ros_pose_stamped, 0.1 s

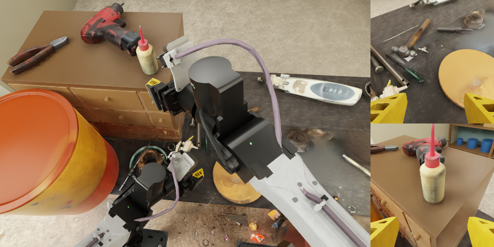R 350 100 461, 72 64 -28, 66 -75 -3, 62. L 236 45 179, 66 -60 -45, -66 -75 3, 54. Camera 69 8 811, 43 11 -89, 12 -99 -7
right_pose: {position: {x: 0.3505, y: 0.0996, z: 0.4607}, orientation: {x: -0.751, y: -0.274, z: -0.558, w: 0.222}}
right_gripper: {position: 0.0624}
left_pose: {position: {x: 0.2359, y: 0.0452, z: 0.1792}, orientation: {x: 0.801, y: -0.294, z: 0.485, w: 0.195}}
left_gripper: {position: 0.0537}

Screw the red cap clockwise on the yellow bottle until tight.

right_pose: {position: {x: 0.3451, y: 0.0950, z: 0.4555}, orientation: {x: -0.756, y: -0.276, z: -0.551, w: 0.219}}
right_gripper: {position: 0.0637}
left_pose: {position: {x: 0.2362, y: 0.0454, z: 0.1793}, orientation: {x: 0.800, y: -0.293, z: 0.485, w: 0.195}}
